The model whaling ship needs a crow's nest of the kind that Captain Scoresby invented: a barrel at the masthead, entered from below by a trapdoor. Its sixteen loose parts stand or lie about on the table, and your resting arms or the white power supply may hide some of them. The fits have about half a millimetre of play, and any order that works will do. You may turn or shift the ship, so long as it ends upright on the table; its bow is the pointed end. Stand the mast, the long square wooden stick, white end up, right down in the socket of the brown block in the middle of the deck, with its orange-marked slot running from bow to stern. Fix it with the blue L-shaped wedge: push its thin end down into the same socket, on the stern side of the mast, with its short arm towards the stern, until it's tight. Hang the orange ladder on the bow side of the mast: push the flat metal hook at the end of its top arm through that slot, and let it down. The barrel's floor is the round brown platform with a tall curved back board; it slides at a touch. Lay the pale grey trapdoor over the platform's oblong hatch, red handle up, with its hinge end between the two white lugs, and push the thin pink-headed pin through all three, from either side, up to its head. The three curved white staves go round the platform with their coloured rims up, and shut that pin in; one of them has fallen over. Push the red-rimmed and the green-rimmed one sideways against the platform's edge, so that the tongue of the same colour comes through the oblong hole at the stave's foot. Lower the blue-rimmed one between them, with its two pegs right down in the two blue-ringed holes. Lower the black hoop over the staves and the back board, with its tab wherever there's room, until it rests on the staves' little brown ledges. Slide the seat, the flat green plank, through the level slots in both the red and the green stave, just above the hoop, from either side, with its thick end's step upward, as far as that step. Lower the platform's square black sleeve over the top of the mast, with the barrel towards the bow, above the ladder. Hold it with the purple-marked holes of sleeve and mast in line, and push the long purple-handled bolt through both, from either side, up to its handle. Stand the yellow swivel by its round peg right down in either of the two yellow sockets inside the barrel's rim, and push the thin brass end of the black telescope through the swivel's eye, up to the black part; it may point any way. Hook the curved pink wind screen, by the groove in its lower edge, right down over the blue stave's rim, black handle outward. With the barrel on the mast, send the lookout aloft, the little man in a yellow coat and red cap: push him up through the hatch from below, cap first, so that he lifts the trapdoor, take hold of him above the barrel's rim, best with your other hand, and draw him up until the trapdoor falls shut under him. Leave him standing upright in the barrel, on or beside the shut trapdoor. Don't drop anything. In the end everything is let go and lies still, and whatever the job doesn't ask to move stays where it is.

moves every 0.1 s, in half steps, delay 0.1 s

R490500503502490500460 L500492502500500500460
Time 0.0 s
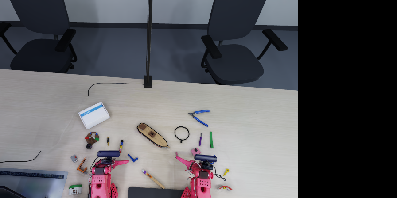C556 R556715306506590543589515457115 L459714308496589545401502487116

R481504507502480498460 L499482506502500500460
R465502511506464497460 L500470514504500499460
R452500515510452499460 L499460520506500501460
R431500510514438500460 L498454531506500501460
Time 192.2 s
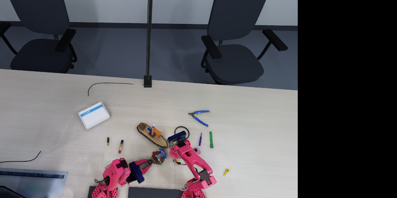C556 R538713312501600500400501503011 L505717308576543548553500415019

R496468501
R500466502507502503500
R504470501513502506500
R502474502528502514500
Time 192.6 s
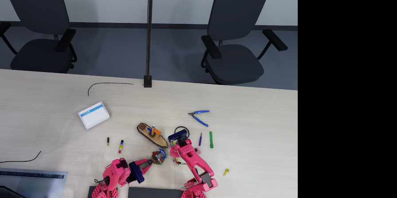C556 R537707313498600507400498503011 L505717308576543548553500415019

R502476502539502518500
R503488504543502520500
R503498504543502520500
R505506503537502517500
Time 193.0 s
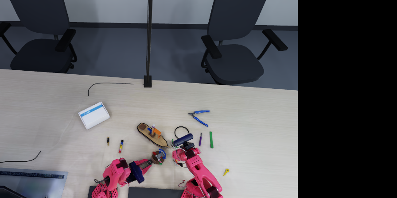C556 R537704313484592537401483499011 L505717308576543548553500415019

R503512504530502514500
R503512504520502509500
R502512502513502504500
R504506501507502503500
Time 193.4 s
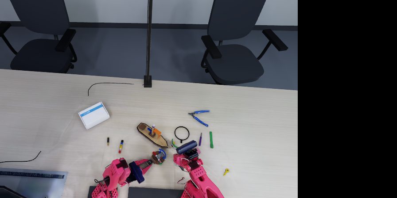C556 R536706314477583551403476495011 L505717308576543548553500415019

R504502501
hold
hold
R502502500490504498507
R501502496481504495507
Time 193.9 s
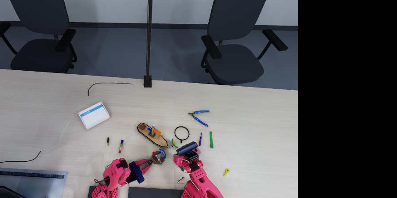C556 R537707313477583550403476496013 L505717308576543548553500415019

R499502496468506489505
R499504496455508484500
R500502498455510482500
R498500500457510482500
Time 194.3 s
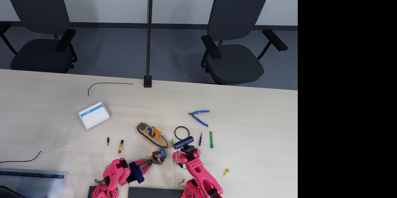C556 R537708313489596525401488506018 L505717308576543548553500415019

R496500501463508483500
R496500501470506486500
R496504501480504491500
R496510503491504495500
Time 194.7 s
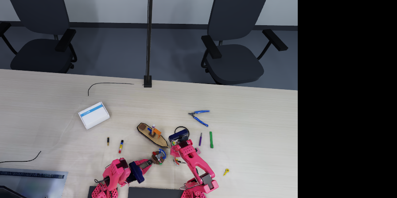C556 R537709313500600503401499511018 L505717308576543548553500415019

R500518498493504497500
R502522500
R502518500
R502514498
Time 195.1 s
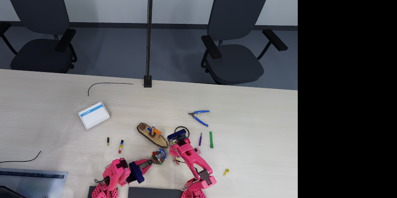C556 R537712313501600501401501512018 L505717308576543548553500415019

R502506500500500500500
R504500499502500502500
R506500501
R508500501
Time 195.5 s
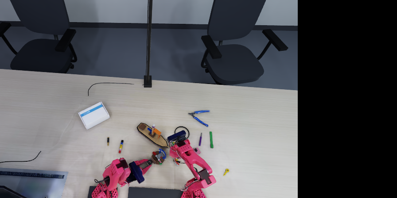C556 R538714312502600500401502511018 L505717308576543548553500415019

R506500501
hold
hold
hold
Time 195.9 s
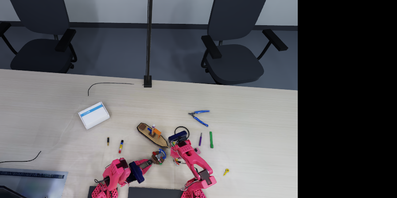C556 R538714312501600500401501512018 L505717308576543548553500415019

R500498502500502500483
R500500500500500500483
R500500500500500500492
hold
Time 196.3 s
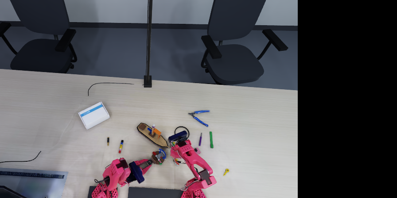C556 R538714312501600500401501512003 L505717308576543548553500415019

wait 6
R500490502
R500480500
R494474501500492500498
R486474500500484500498
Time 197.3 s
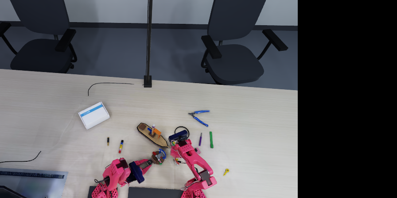C556 R538711313502600500401502511003 L505717308576543548553500415019

R478490499500472500498
R472504500500464500498
R482518499500476500498
R489526496500488500498
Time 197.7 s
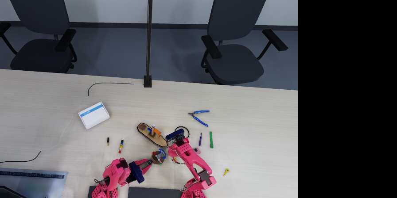C556 R534710314500600503400500493003 L505717308576543548553500415019

R495522493498494498498
R497516494
R497510496
R497506496
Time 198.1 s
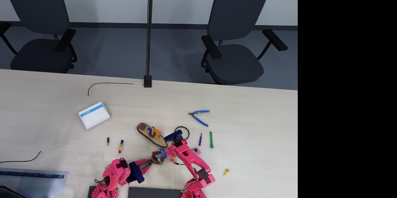C556 R534713313500600502400501492003 L505717308576543548553500415019

R497504496
R497504496
R497502496
R497502496
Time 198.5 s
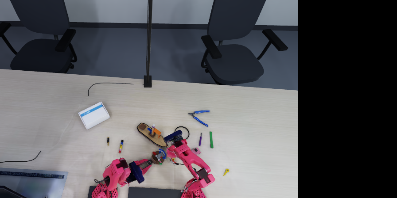C556 R534713313501600502400501492003 L505717308576543548553500415019

hold
hold
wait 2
R500500500500500500514
R500500498500500500508
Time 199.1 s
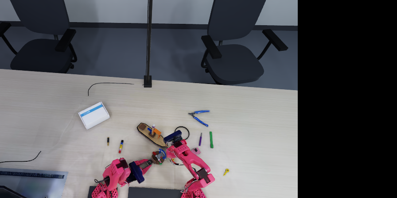C556 R534714313501600501400501491005 L505717308576543548553500415019

R500500500500500500505
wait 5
R500496500
R498492500
R496478503500502500500
R496464503502502502500
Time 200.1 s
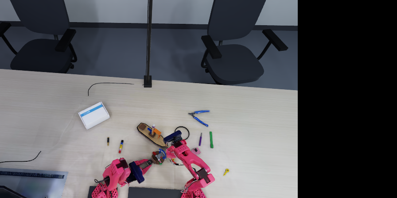C556 R534712313501600500400501490011 L505717308576543548553500415019

R498464502509500505500
R502468500511500506500
R502474502524502515500
R503476504540502522500
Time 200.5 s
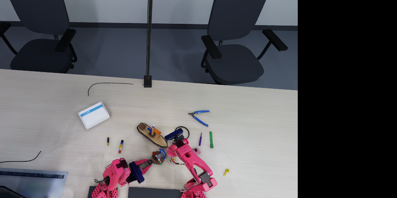C556 R533705313492598516401494490011 L505717308576543548553500415019

R503488504544502524500
R502498502542500524500
R504508501535502519500
R504512501529502516500
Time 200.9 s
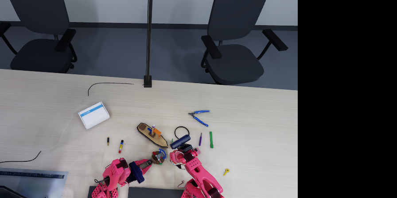C556 R533704314477588541403482485011 L505717308576543548553500415019

R504512501520502509500
R504512501511502506500
R505506503505502503500
R504502501
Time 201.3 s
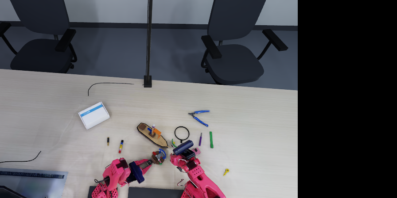C556 R533706314473582550404478483011 L505717308576543548553500415019

hold
hold
hold
hold
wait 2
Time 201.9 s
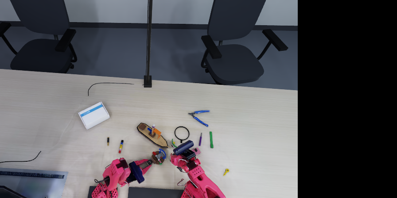C556 R533706314473582550404478484011 L505717308576543548553500415019

hold
R500502498489502496507
R497504496481500493507
R495502497467500485505
R495504495456502478500
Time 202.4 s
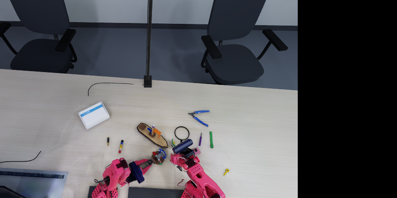C556 R533707314479590539402483487017 L505717308576543548553500415019

R494502499456504478500
R491502497458502478500
R492500499467500481500
R494500499471500484500
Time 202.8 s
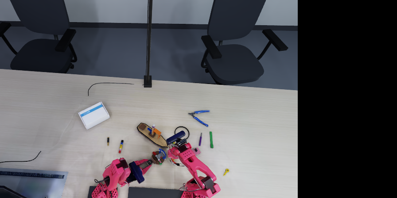C556 R533708313495599511400496492017 L505717308576543548553500415019

R494506499482500489500
R492512501491500495500
R496518499
R500522498498502498500
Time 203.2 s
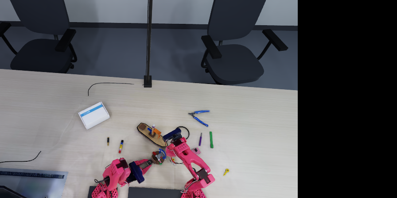C556 R533711314501600502400501493017 L505717308576543548553500415019

R500520498
R500514498498500498500
R502506500502500500500
R504500499502500502500
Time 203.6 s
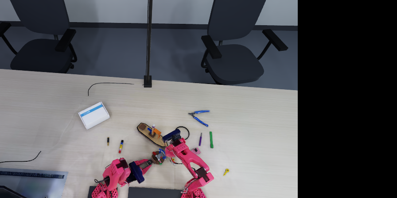C556 R533713313501600501400501493017 L505717308576543548553500415019

R504500499
R504500501
hold
hold
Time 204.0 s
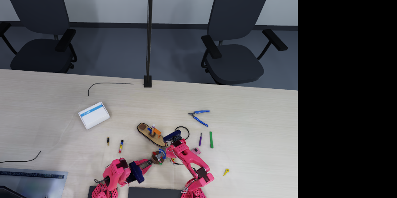C556 R534713313502600500400502493017 L505717308576543548553500415019

hold
hold
R500500502500498500483
R500500502500498500483
R500500500500500500492
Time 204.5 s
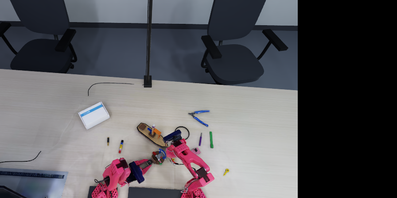C556 R534713313501600500400501492003 L505717308576543548553500415019

hold
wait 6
R500490500
R500480500
R498476498500494500498
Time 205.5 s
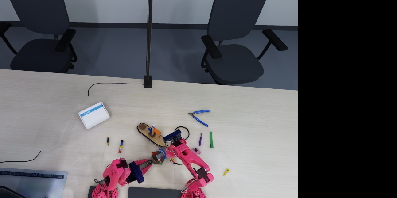C556 R534712313502600500400502492003 L505717308576543548553500415019

R497478496500486500498
R497494496500488500498
R498510498500494500498
R499514496
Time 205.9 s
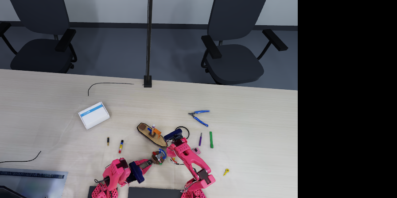C556 R533710313501600501401501487003 L505717308576543548553500415019

R499516494498494498498
R499514496498494498498
R499512496
R499512496
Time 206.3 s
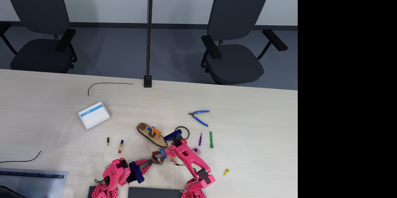C556 R534712313500600502401501485003 L505717308576543548553500415019

R499510496
R500506498
hold
hold
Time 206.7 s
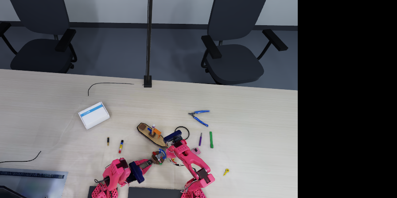C556 R534713313500600502401501485003 L505717308576543548553500415019

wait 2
R500502498498500500514
R500502498498500500508
R500500498500500500505
hold
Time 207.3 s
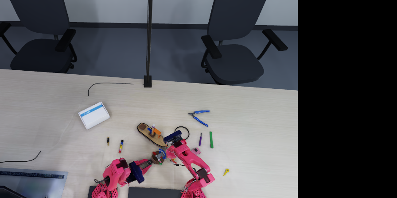C556 R534714313501600501401501485011 L505717308576543548553500415019

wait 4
R498496500
R496492501
R496478503
R496466503502502500500
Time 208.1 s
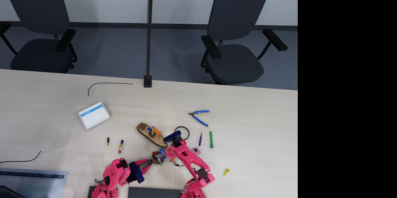C556 R534713312502600500401502484011 L505717308576543548553500415019

R498464502509502505500
R502468502513500506500
R504474501524500515500
R503478504538502523500
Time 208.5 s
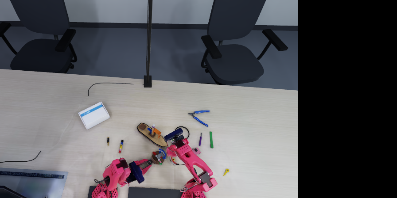C556 R533706313495599512401497484011 L505717308576543548553500415019

R503490504542502524500
R504498501542500522500
R504506501535502519500
R505510503529502516500
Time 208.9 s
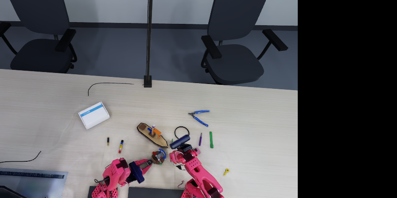C556 R532704314476587543403483480011 L505717308576543548553500415019

R505512503520502509500
R504512501511502504500
R504506501
R504502501
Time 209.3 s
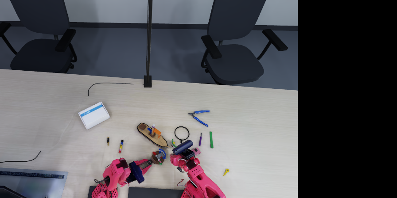C556 R532706314473583549404481479011 L505717308576543548553500415019

R504500501
R504500501
R505500503
R505500503
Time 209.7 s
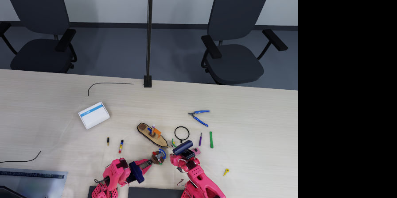C556 R533706314473583549404481479011 L505717308576543548553500415019

hold
hold
hold
R500502498490502498507
R499504494481502493507
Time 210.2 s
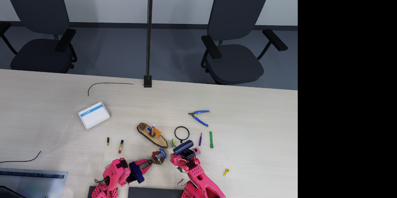C556 R533706314473583549404482479013 L505717308576543548553500415019

R497502494466506487505
R497504494455508480500
R495502497457508480500
R493502497459508480500
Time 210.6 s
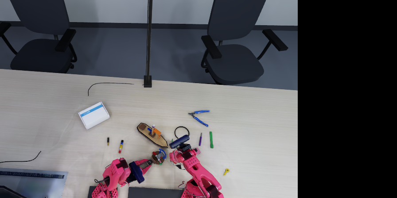C556 R533708313488596524401490489017 L505717308576543548553500415019

R493500497463508481500
R494500499469506482500
R494506501482504490500
R494510501493502497500
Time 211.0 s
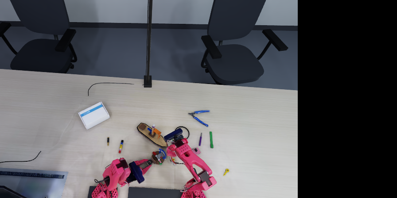C556 R533709313500600503400500495017 L505717308576543548553500415019

R498516498496502499500
R500522498
R499520496
R499514496498500498500
